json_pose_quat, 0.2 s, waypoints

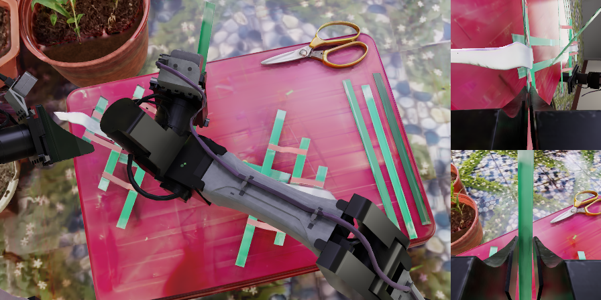R 406 49 200, 94 -28 -20, -28 -96 5, 16. L 320 250 96, 38 -83 -40, -16 -49 86, 2. Camera 31 8 1036, 28 0 -96, -1 -100 0
{"right": {"position": [0.406, 0.049, 0.200], "rotation": [0.106, 0.768, -0.094, 0.624], "gripper": 0.016}, "left": {"position": [0.320, 0.250, 0.096], "rotation": [0.506, 0.836, 0.029, 0.211], "gripper": 0.002}}

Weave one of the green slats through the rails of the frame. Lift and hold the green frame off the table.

{"right": {"position": [0.409, 0.046, 0.225], "rotation": [0.108, 0.750, -0.115, 0.642], "gripper": 0.000}, "left": {"position": [0.314, 0.244, 0.102], "rotation": [0.529, 0.825, 0.029, 0.197], "gripper": 0.000}}
